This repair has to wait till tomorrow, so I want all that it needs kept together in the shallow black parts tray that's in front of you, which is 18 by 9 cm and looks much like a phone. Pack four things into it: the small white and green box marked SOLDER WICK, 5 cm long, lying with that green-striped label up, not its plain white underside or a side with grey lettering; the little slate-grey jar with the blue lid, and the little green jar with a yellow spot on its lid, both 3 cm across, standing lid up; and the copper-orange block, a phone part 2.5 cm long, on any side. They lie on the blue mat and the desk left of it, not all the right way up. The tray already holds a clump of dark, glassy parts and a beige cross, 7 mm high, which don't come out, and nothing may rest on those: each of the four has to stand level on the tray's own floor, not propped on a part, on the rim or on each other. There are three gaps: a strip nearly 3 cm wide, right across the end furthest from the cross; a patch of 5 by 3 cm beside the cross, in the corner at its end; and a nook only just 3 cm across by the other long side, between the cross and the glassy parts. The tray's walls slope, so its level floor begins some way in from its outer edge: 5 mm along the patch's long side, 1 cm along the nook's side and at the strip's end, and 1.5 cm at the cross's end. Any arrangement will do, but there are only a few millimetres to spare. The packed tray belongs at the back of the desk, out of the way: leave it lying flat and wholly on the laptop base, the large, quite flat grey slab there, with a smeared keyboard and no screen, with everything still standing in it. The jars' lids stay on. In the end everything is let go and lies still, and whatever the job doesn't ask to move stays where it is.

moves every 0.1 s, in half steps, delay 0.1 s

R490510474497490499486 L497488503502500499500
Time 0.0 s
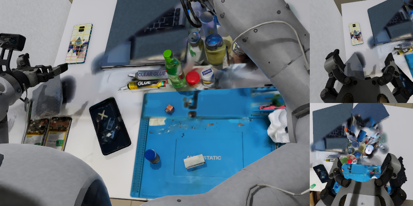C559 R499638391501581558600498502122e536613289 L375666381522556579596500473121e349663262

R480522448497482497486 L492476507506500498500
R478526436497478497491 L488468508508500498500
R479526433497478497485e531484451 L486466509508500498500
R479526433496478495486e531478451 L488466508506500498500
R484528434496478493491 L488468508506500500500
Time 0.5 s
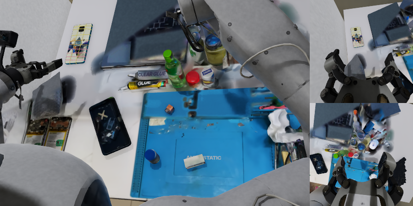C559 R493643378493583556598496518100e541613282 L373660383524553582596499473121e348663263

R479530438494478495487 L488466510508500500500
R475536439492478496488 L486464509508500498500
R477534444492480496492 L488466508508500498500
R473536448492478494489 L486466509508498498500
R469540447492476494490 L488464508508500498500
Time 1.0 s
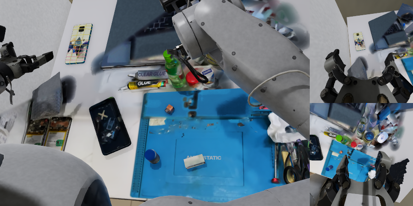C559 R487650364486586550593494537082e545611273 L371652385524548585596499473121e347663265

R471536454492480494494e507488487 L488468508506500498500
R470540457492478494492e503490497 L487466506506500500500
R467542460491474492492 L485462507508500498500
R471538467492480494495 L487468506508500498500
R465542469490480495494 L487468506506498498500
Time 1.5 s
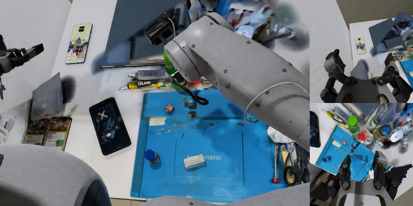C559 R479659354482590541583492556068e545610272 L368644386525542587596499472121e346662268

R459550469487476491494 L488462508508500498500
R465542473487480493500 L488466508508500500500
R461542481487482493500e484502536 L485468507508498500500
R457552484487478491500e479502546 L487462506508500498500
R462544487489480493500 L489466505506500498500e483496514
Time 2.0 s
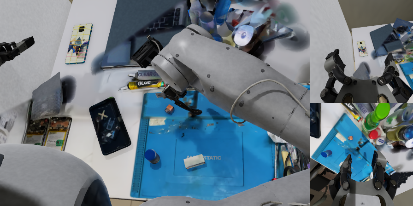C559 R470670348481594528571493570062e543613278 L366636388526537589596499473121e346662271

R462544493489482493500 L483468505506498500500e483496512
R500500500500500500500 L500500500500500500500
R500500500500500500500 L500500500
R506500505 L496510499
R496506499 L498508501
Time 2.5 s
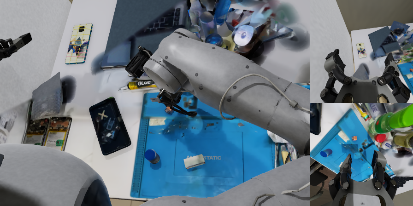C559 R467674347482596523566494575062e540614283 L366634388527535590596498471121e345662272

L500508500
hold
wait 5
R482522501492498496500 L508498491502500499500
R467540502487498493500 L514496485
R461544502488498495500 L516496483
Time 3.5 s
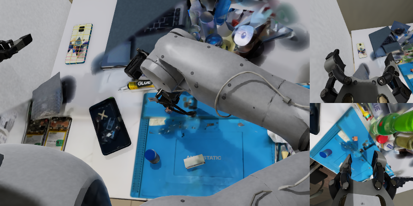C559 R465677347484597520565495576062e538614286 L367634387527535590596499472121e345662271

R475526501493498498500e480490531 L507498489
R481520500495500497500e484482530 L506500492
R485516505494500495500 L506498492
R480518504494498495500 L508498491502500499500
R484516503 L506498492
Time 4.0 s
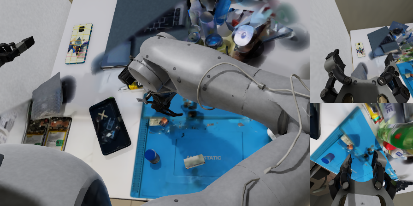C559 R459684347487598513564498577062e532614294 L369634384527534590596499472121e346662268

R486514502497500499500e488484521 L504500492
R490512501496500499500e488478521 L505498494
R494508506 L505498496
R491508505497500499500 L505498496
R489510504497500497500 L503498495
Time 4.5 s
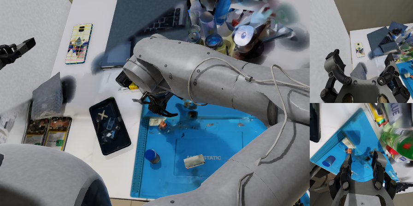C559 R456688347489599510564500577062e529613298 L370633383527534590596499471121e347663267

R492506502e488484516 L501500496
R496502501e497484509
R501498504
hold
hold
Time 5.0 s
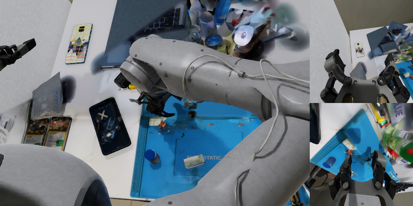C559 R455689347490599508563500577062e527611300 L371634382527534590596499471121e347663266

hold
R490502480
R481504460
R475508447499500503495
R481510453499502503495
R488508468e501488502
R494514479498500501495e498488507
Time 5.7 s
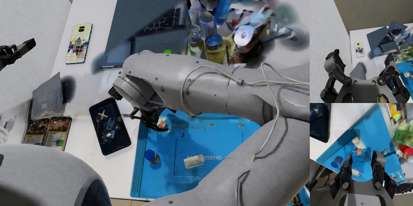C559 R451690338489599509565501576058e528612300 L371633382527534590596499472121e347663266

R496516489499498498495
R494518487
R495516491500500500492
R499516496500500500492
R499516498500500500495
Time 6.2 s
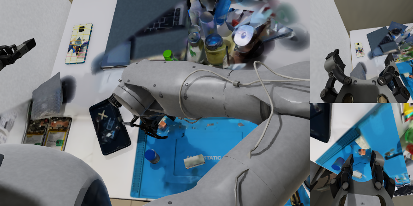C559 R450694336489599509564500577049e527612301 L371633382527534590596499472121e347663266

R499516498
R499516498
R499512498
R499506498500500500466e499492504
R499502498500500500466e499490504
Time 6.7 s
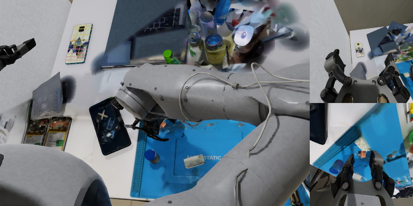C559 R450697335489599509565500576041e526613301 L371633382527534590596499472121e347663266

R501500502500500500477
R500500500500500500492
R500500500500500500492
R500500500500500500492
R497478499
R496454499500496500490
R489450504501488502490
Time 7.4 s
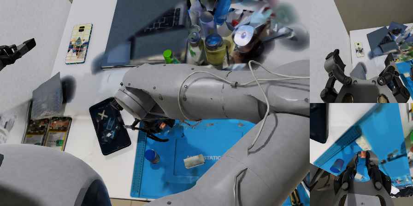C559 R450695334490599508564501577021e526611302 L371633382527534590596499472121e347663266

R483460505503482501490
R473480500500474500490
R462490499500466500490
R460496500500462500490e471480528
R462498499502462499490e469478528
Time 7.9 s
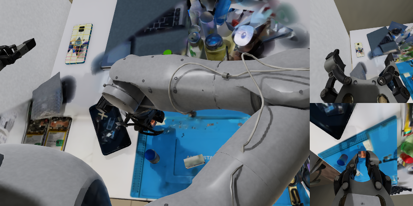C559 R443689334488599505545501589021e523608305 L371633382527534590596499472121e347663266

R464500499502462499490
R463500497500462500490
R463500497500462500490
R461500497500462500490
R461500497500462500490
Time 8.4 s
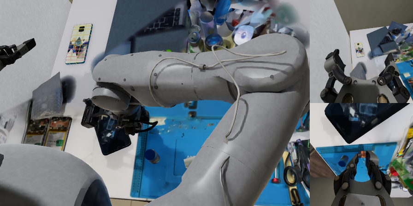C559 R434689333487599500512501599021e515605311 L371633382527534590596499472121e347663266

R461502497500462500490
R464502499502464499490
R470500499502470499490e464486518
R476500497500476500490e471486515
R487500500499488498490
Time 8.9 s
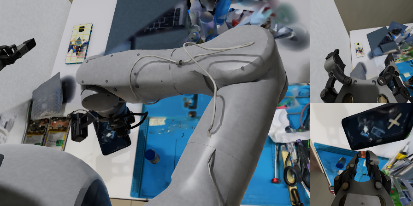C559 R426689331487599497481501598021e507604315 L371633382527534590596499472121e347663266

R490500501499490498490
R489500499500488500490
R487500500500486500490
R485502500500486500490
R485502500500486500490
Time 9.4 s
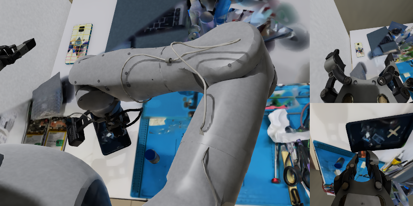C559 R422689331488599495470502595021e504603317 L371633382527534590596499472121e347663266

R489502499500490500490
R496500499
hold
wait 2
R500510500
R500518500502498499490
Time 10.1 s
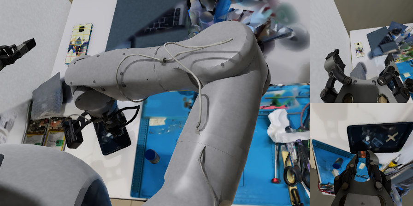C559 R421689331488599494465501594021e501603318 L371633382527534590596499472121e347663266

R499520498
R499518498
R500516500500498500490
R499516498
R499516498
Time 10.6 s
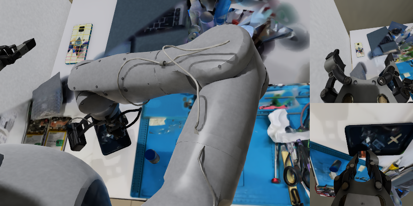C559 R421693331489599495463500593021e501605318 L371633382527534590596499472121e347663266

R499512498
R500506500500500500514
R498502501500500500505
R500502500
hold
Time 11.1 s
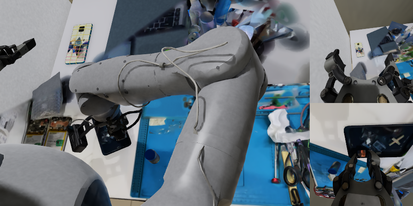C559 R420695331489599495463500593028e500606318 L371633382527534590596499472121e347663266

hold
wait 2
R499478498
R497456499
R482450495499500504500
R467458489500500508500
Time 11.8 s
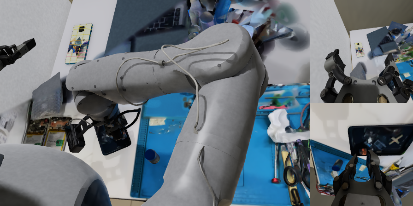C559 R420691330489599494463502593026e500604318 L371633382527534590596499472121e347663266

R450476474499500509512
R436486463497500511512
R443494465497498509508
R443496465495498510511
R436496463495500512510
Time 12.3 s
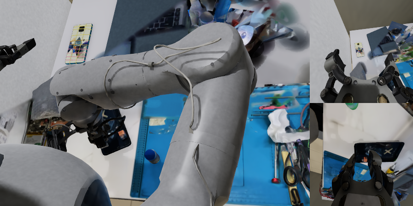C559 R409687323482598492463501593039e496604319 L371633382527534590596499472121e347663266

R438496463495500512506
R438496463497500511510
R437496465497500511510
R441496464497498511507
R462496478498500507500
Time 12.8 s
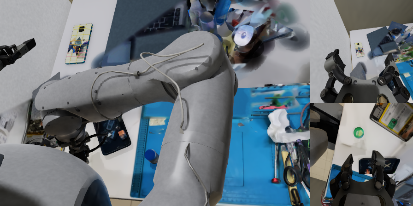C559 R395687314473596489464500593055e489609320 L371633382527534590596499472121e347663266

R469496482497500505509
R469496487498500507509
R467496483498500507506e487518498
R475496487
R479494488499500504500
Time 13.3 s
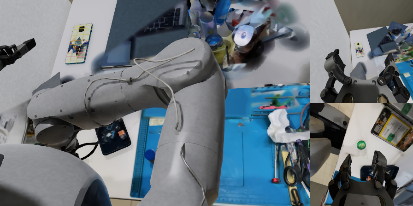C559 R387687310468594487464500593064e485612320 L371633382527534590596499472121e347663266

R481494493
R483496493499500503500
R483496493499500503500
R483496493499500504500
R484494495
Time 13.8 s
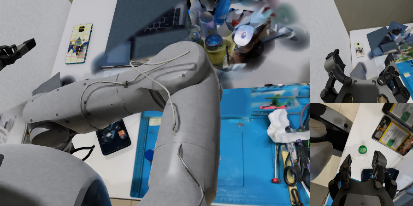C559 R384687308467593486463500593064e483613319 L371633382527534590596499472121e347663266

R491494497
R494496500
R496496501
R496496501
R496496501
R496496501
R496496501
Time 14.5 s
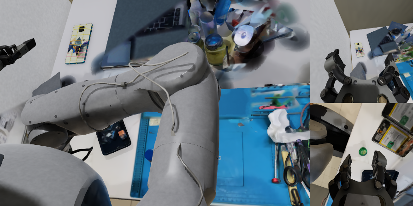C559 R383687307466593486463500593064e482614319 L371633382527534590596499472121e347663266

hold
hold
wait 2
R501516502498500501494
R501528502498500501494
R504536501
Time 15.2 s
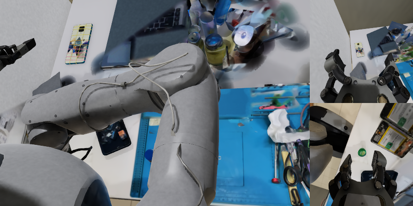C559 R382687308465593486464500593061e482614319 L371633382527534590596499472121e347663266

R506524498
R503520497499500498493
R503518497499500498493
R503520497
R504520499
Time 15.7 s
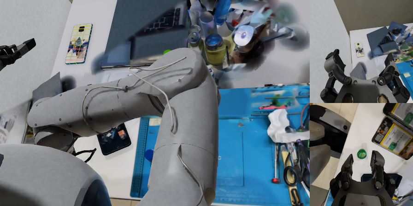C559 R382692308465593486464501593053e481617319 L371633382527534590596499472121e347663266

R504520499
R503520497
R503516497
R503510497500498500468
R503506497500498500468
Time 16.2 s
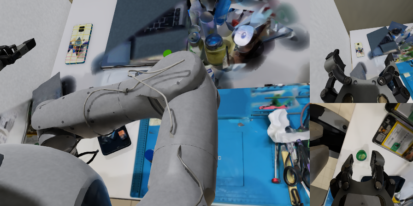C559 R382695308465593486464500593047e481618318 L371633382527534590596499472121e347663266

R503506497500500500479
R503506497499500498490
R506506498499500498490
R506504498499500498490
R506504498
R504504499
R504504499
R504504499
R504504499
R504504499
R504504499
R504504499
R504504499
R507482502
R508460506
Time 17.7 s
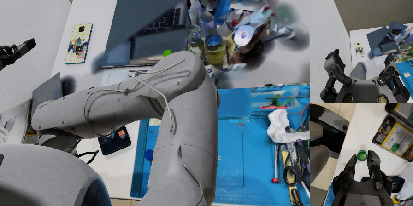C559 R382695308465593486464501593031e481618318 L371633382527534590596499472121e347663266

R513452527501508502490
R515454548503516503490
R528472563503522501490
R531482568501524502490
R530488564501522502490
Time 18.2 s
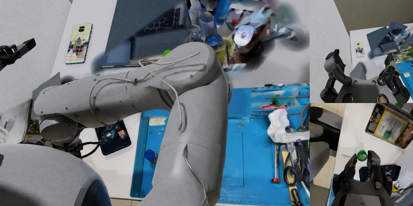C559 R388689315465593489473502596031e487614319 L371633382527534590596499472121e347663266

R531488566503522501490
R531488568501524504490
R529490566501522504490
R519490547501516502490
R512490538503512501490
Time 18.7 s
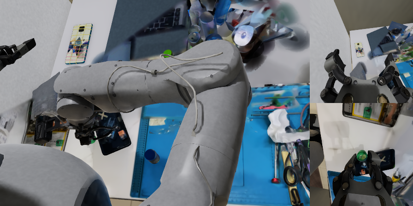C559 R397689329464593495491502600031e495613318 L371633382527534590596499472121e347663266

R511490536503512501490
R512490538501512504490
R508488531501510504490
R506488527501508502490
R503490522501506502490
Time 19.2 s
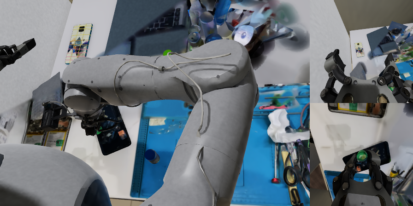C559 R401689336464593498499502600031e498613317 L371633382527534590596499472121e347663266

R503490522503506501490e507506496
R501490518503506503490
R501490516501506504490
R501490518501506502490
R498490515
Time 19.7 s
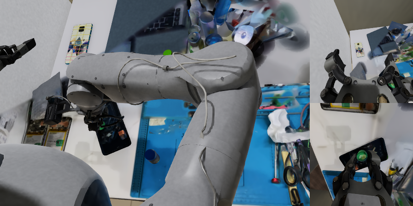C559 R403689339464593500503501600031e499613316 L371633382527534590596499472121e347663266

R497490509
R494490508
R494490508
R494490506
R494488506
R495492506
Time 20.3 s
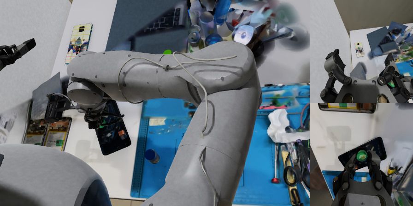C559 R403688340464593500504501600031e500613316 L371633382527534590596499472121e347663266

R497496503
hold
hold
R498508501
R497516499
R497520497
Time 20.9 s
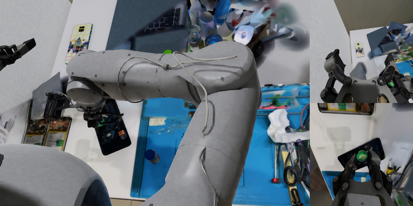C559 R403688341463593501505501600031e499614316 L371633382527534590596499472121e347663266

R498522494
R501520496
R503520497
R504520499
R503516497
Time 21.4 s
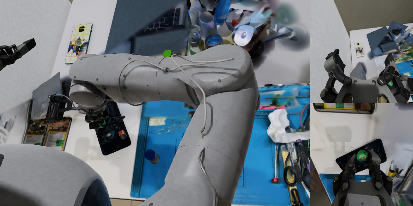C559 R402691341463593501505500600031e499615316 L371633382527534590596499472121e347663266

R505514494500500500514
R506514494500500500514
R508512493497500499511
R503506497
R503504497
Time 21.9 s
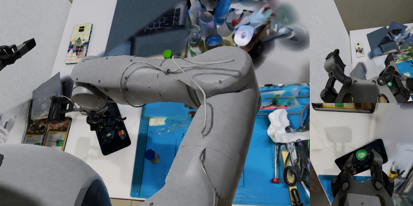C559 R402693341462593501505500600043e499616316 L371633382527534590596499472121e347663266

R503504497
R503504497
R501504497
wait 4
R500500500499500484500
R500500500499500469500
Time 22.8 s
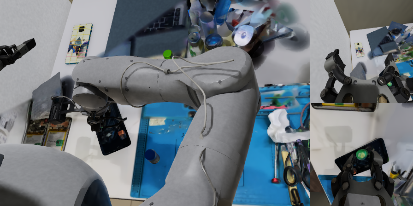C559 R403694341465594501505501600044e497616316 L371633382527534590596499472121e347663266

R490492501501498464500
R490494501501498462500
R488494502501498462500
R488494502501498464500
R489496499500498479476e439472504
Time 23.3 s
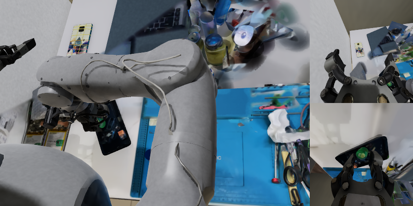C559 R404694341498600499505501600044e480611320 L371633382527534590596499472121e347663266

R491498499500498494476e473476502
R500498506504500499485
R499498504502500499490
R499498503500500500490
R499498503500500500490
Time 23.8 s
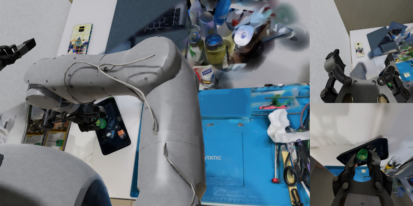C559 R402694340504600499505501600031e473608320 L371633382527534590596499472121e347663266

hold
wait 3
R501496497496498508490
R503494497492498515490
R505494496488498523490
R505496494485496526490e549492502
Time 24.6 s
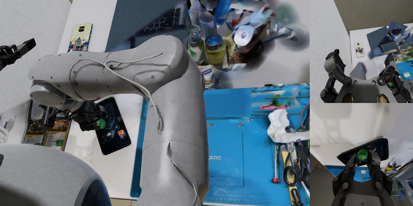C559 R403693340497600496503504600031e476608321 L371633382527534590596499472121e347663266

R505500496490498516490e530488501
R509500503
hold
hold
hold
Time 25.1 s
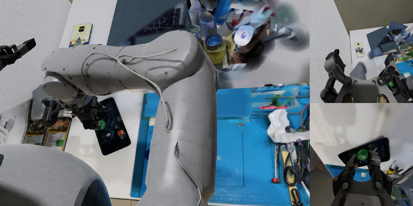C559 R403692339488599491501509600031e482607321 L371633382527534590596499472121e347663266

hold
R499504498
R499506496499500504490
R499506498
R502508499
R499506498
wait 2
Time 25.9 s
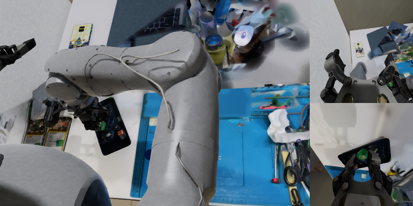C559 R403693339486599490501510600031e483608321 L371633382527534590596499472121e347663266

hold
R500502500500498500516
R500502500500498500516
R500500500500500500512
hold
hold
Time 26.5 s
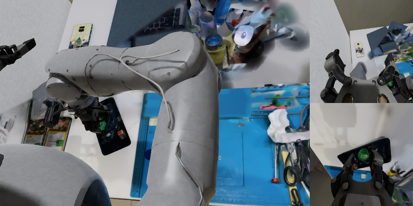C559 R403694339487599490500510600045e483607321 L371633382527534590596499472121e347663266

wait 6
R500476500
R503454501
R519450494503506501507
R536460482505512503507
R555476468506514505508
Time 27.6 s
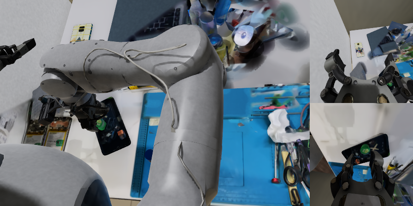C559 R405687337486599491503509600050e487604320 L371633382527534590596499472121e347663266

R562488464506516505505
R562494464504516505500e578484480
R564498463503516503505e576486476
R568498462505518503505
R565500461504516505500
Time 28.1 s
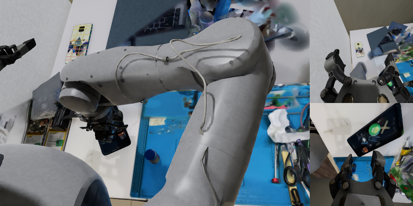C559 R419683328481598498516505599058e505601316 L371633382527534590596499472121e347663266

R567500458504516505505
R567500460505518503500
R562500462503516503500
R540500475501510502500
R534500481501508502505
